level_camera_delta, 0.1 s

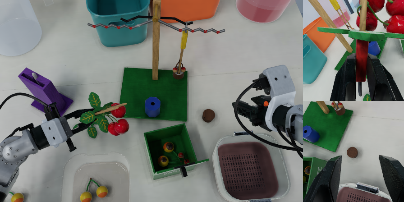R 205 520 261, -33 70 63, 93 16 32, 47. L -129 544 244, 85 13 51, 39 49 -78, 12. Camera 682, 0 89 45, 100 0 0

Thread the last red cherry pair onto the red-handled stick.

R524512506496519500501 L500500500500500500488
